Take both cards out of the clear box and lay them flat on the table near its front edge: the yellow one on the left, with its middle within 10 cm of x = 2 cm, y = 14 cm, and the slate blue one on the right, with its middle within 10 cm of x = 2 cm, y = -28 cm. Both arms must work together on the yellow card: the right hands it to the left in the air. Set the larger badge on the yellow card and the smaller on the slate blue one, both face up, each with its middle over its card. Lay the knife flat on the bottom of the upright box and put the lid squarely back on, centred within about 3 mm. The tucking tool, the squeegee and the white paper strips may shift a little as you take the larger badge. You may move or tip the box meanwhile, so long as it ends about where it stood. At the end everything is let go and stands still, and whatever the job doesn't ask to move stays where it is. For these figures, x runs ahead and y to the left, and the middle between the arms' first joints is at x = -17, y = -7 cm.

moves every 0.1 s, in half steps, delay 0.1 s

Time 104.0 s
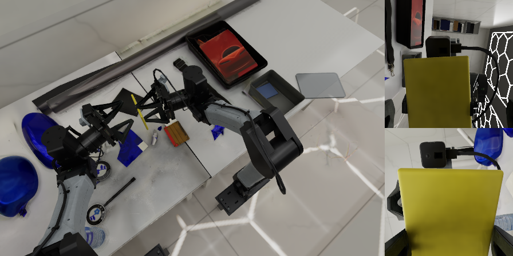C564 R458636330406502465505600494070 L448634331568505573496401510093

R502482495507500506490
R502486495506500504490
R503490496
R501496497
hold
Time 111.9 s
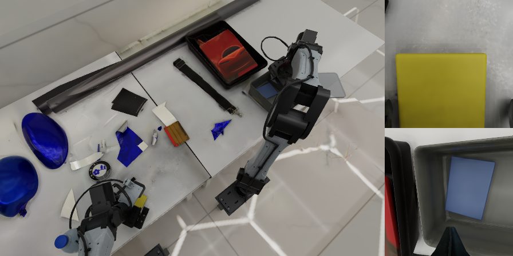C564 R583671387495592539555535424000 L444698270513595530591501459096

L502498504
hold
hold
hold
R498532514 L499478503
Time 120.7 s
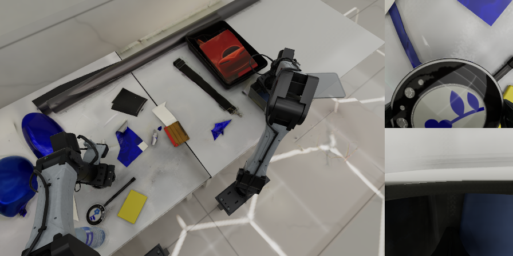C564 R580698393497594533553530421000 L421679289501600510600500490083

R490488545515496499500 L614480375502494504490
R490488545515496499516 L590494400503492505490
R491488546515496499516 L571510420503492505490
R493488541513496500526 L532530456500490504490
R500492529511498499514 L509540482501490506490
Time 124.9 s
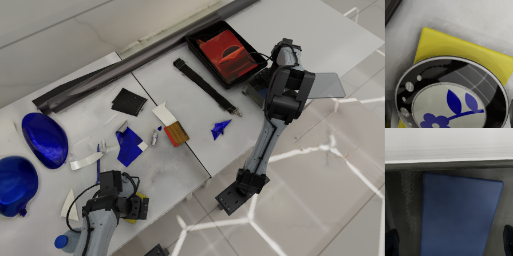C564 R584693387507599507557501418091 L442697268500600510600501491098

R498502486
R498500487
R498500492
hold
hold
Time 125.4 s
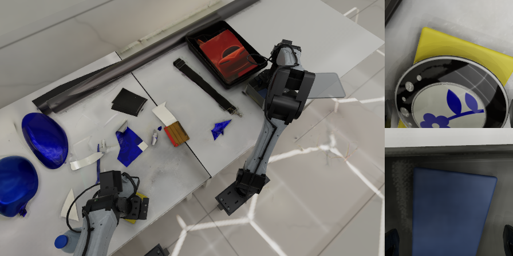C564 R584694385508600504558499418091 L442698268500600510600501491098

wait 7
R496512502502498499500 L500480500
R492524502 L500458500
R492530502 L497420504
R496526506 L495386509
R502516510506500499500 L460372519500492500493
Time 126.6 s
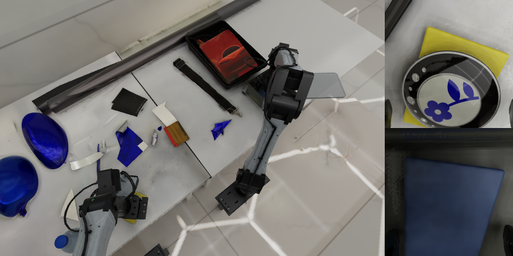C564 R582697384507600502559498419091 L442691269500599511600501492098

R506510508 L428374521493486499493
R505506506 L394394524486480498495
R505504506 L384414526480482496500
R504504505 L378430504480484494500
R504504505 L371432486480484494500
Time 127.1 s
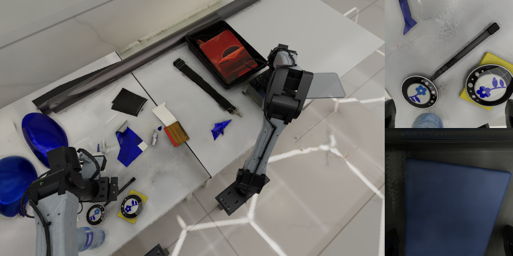C564 R582698384507600503559498419091 L424669278496599512600503505091

R504504503 L372438450481484493500
R502504504 L375444427483486492500
R502504504 L395456413482490491500
R499504503 L409464415485494492500
R501504502 L440474438487500491500
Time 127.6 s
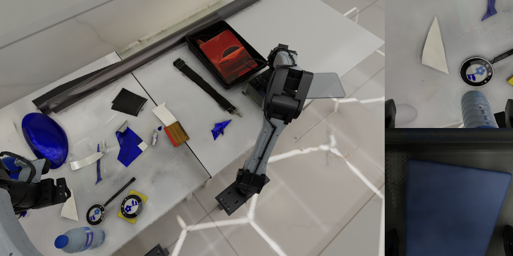C564 R582698385507600504559499419091 L392657270495600504597503524091

L463482454489504492500
L488490475492506493500
L502496486495506494500
L506496493497506495500
L505498496497504495500
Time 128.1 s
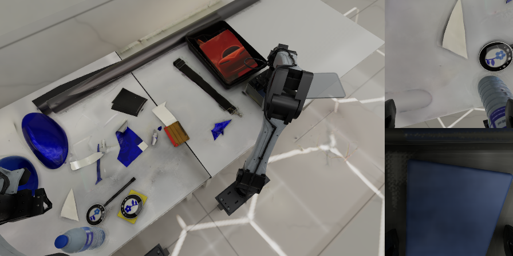C564 R582698385507600504559499419091 L384654263498600500597502525091

L503496496
hold
hold
hold
hold
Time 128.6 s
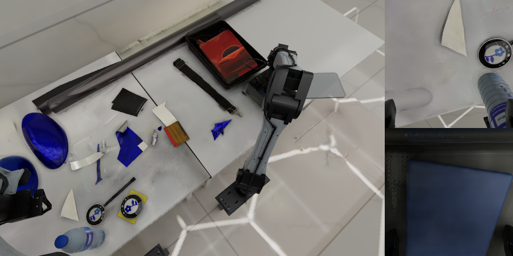C564 R582698385507600504559499419091 L384654263499600499597501524091

hold
hold
hold
R499502498498500501468
R499502498500500500468
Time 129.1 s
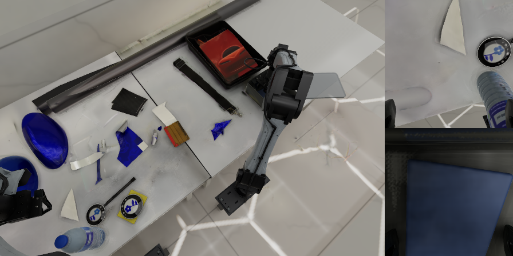C564 R582698385507600505559500419084 L385654262500600498597501523091

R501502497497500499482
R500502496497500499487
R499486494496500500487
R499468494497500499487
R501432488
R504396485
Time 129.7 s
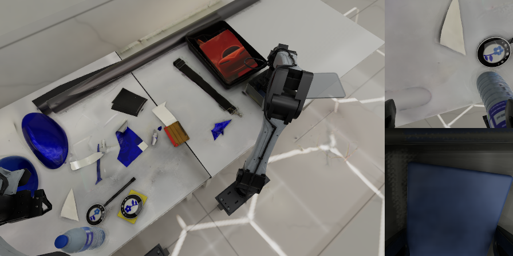C564 R582698385507600504559499419073 L385654262500600499597500523091

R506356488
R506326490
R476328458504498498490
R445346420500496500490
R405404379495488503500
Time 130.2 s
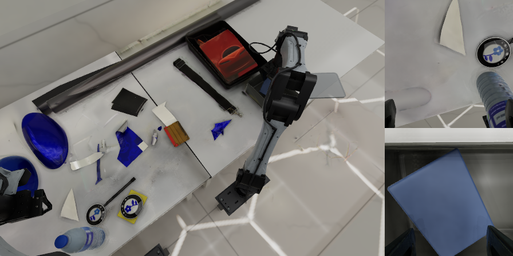C564 R582677384508600506559501420061 L385654263500600499597500523091

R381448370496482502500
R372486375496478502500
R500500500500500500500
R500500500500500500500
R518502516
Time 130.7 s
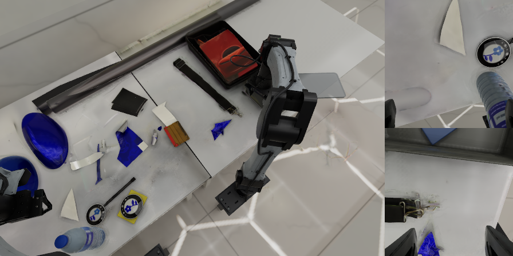C564 R565669365505600501568497427060 L385654263500600499597500523091

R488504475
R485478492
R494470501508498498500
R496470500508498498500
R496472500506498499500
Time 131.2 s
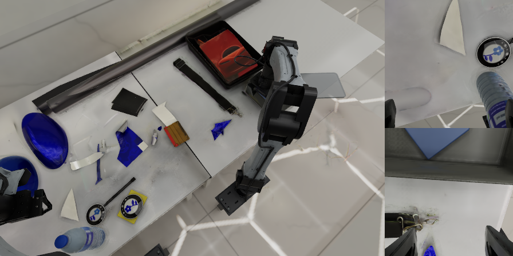C564 R566673365505600498566495425060 L385654263500600499597500523091

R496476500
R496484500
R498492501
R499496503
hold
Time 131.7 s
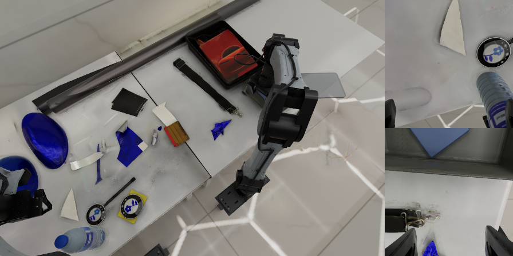C564 R566670364506600500567497426060 L385654263500600499597500523091

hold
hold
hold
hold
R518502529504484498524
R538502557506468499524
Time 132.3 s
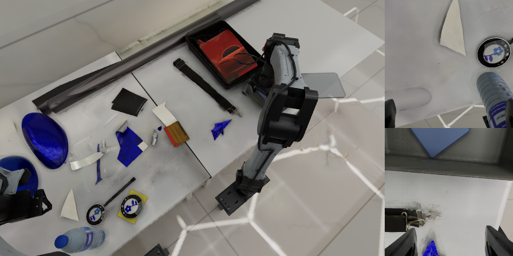C564 R566670365506600501568497426065 L385654263500600499597501523091

R562506590508450498514
R578522605504438498500
R582536603501432497500
R575542597501428497500
R550566563499444498500
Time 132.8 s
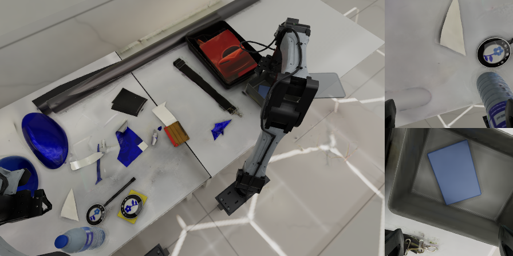C564 R578668384507599512587500450083 L385654263500600499597501523091

R529590533496462502500
R511602508495478503500
R508604507497490504500
R510598511
R510588513
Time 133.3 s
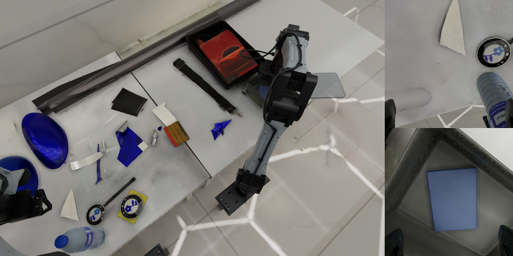C564 R582679388505599511595499469083 L385654263500600499597501523091

R510580513
R511578508
R510564506
R508552503
R507542501
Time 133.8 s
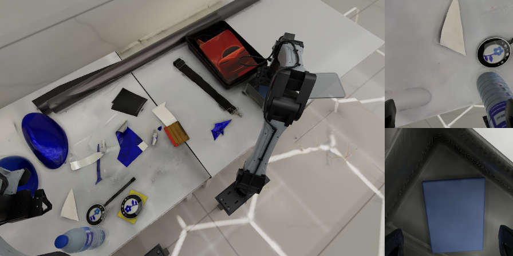C564 R582687390505599513595499470083 L385654263500600499597501523091

R505538497
R506538495495502503500
R506538493493502503500
R504536494493502503500
R502524495
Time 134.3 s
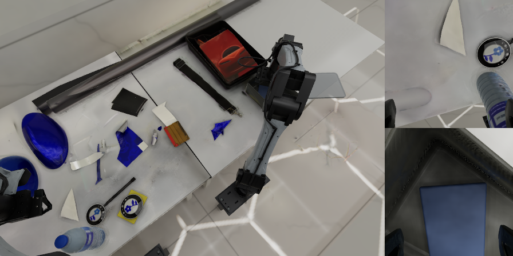C564 R583690390505599513595499469083 L385654263500600499597501523091

R501510497
hold
R501496502
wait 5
R501496502
R501496502
R501496502
R501496502
R501496502
R501496502
R501496502
R501496502
R501496502
R503504501502498499500
R504514500502496499500
R504522498
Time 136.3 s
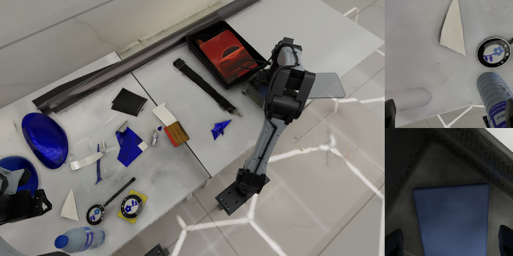C564 R583693390504599511595500469083 L385654263500600499597501523091

R502530495
R497534495
R497534495
R498528496
R497524495
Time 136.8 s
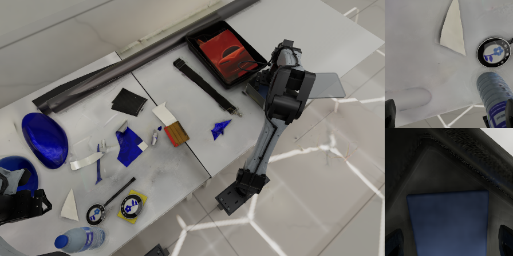C564 R584695390505599513595499470083 L385654263500600499597501523091

R497522493
R496522491
R496522491
R496520491
R497514495
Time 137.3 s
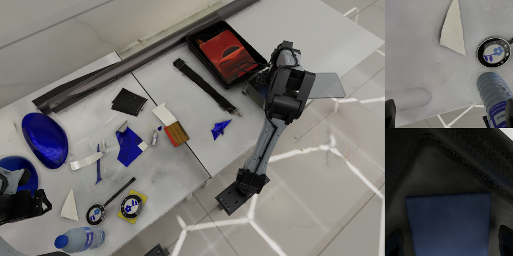C564 R584697390504599513595500470083 L385654263500600499597501523091

R498508496
hold
hold
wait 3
R498500501500500500476
R500500500500500500476
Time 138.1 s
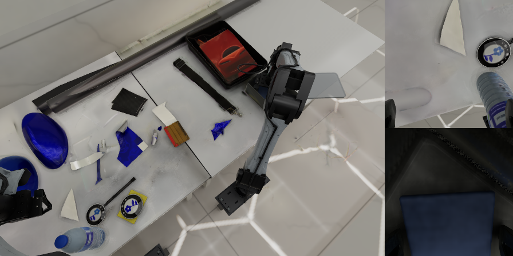C564 R584698389504599512596500471078 L385654263500600499597501523091

R500500500500500500487
R500500500500500500491
R500500500500500500491
R500500500500500500491
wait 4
R500484500
R499466498
R501424497
R505384497
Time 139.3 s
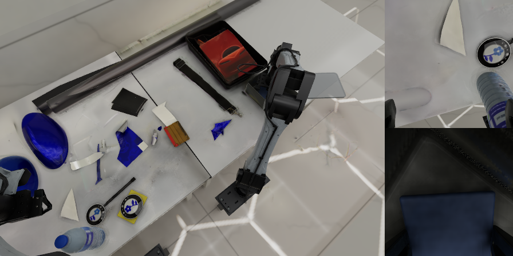C564 R584698389504599511596500471069 L385654263500600499597501523091

R507348497
R506330488
R481326460
R458328436496502502490
R420382396494506505490
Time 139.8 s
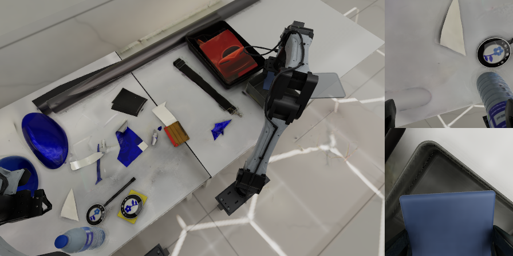C564 R585675391504599513596500470069 L385654263500600499597501523091

R393426376494512505490
R369470363494514505490
R369488378501518502490
R380500395505522497490
R388504403509524496490
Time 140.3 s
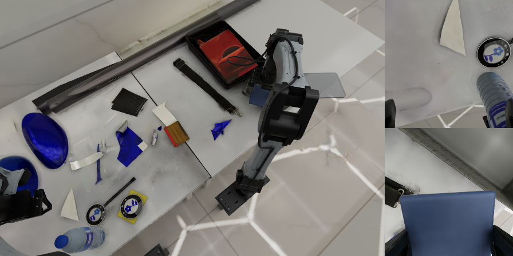C564 R563668365500600503595501468069 L385654263500600499597501523091

R390504404511526495490
R391504401512528492490
R392504398512530492490
R394508397512532492490
R396510397513534494490
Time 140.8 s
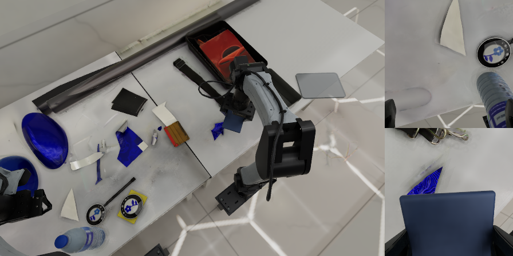C564 R536672342502600502593499463069 L385654263500600499597501523091

R398514396513536494490
R399516398515538495490
R401518398515540495490
R415532414516542497490
R427544430517542499490
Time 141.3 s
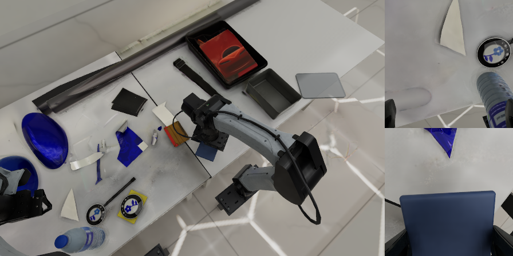C564 R512678317506600504591496459069 L385654263500600499597501523091

R460568466517538499490
R479584492515532499490
R492570511514524502490
R490550520516516506490
R484528523515510508490
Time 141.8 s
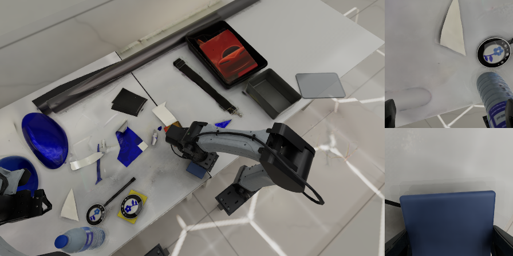C564 R506694308511599504584493446069 L385654263500600499597501523091

R490522520513506505490
R494510516512504501490
R500502513509504500490
R502496513509504500490
R504494509508504498490
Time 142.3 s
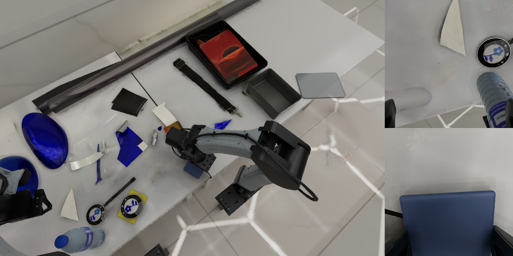C564 R504698309508599507583497444069 L385654263500600499597501523091

R506494508508504498529
R508494507507504497529
R508494507507502497520
R506494504
R504494503
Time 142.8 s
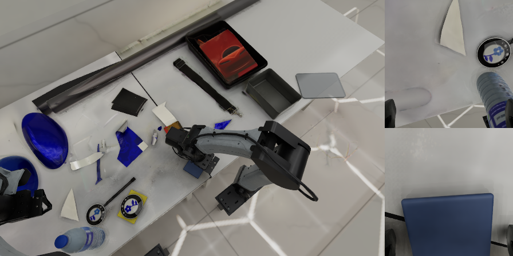C564 R504698310508599509582498443097 L385654263500600499597501523091

R504496498
R504498498
R501498497
hold
hold
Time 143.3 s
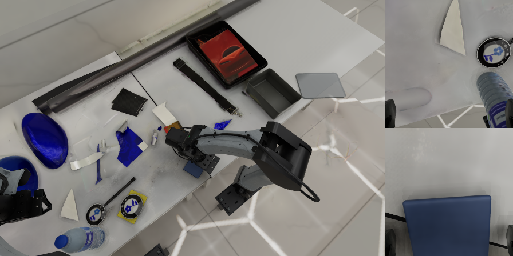C564 R505697310509599511582499443097 L385654263500600499597501523091

hold
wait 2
R498480501
R498460501
R496422500499498503500
R491396500
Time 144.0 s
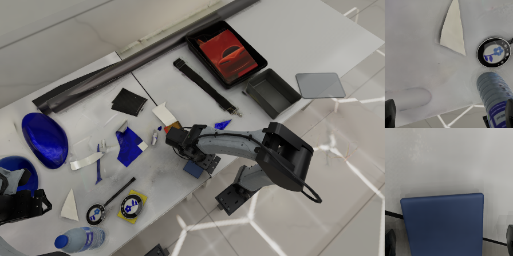C564 R505694310510599511582498443097 L385654263500600499597501523091

R473404489494470501500
R457426474489442496500
R443460463486418493500
R432482459484408494500
R425496463485404496500
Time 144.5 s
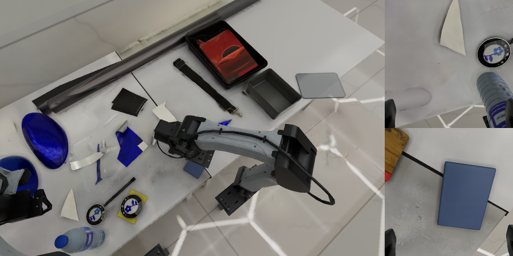C564 R496678308504599512594500466097 L385654263500600499597501523091

R417498464487400500500
R411496467488398503500
R408496468490398507500
R403496468490398511460
R401498469491398513460
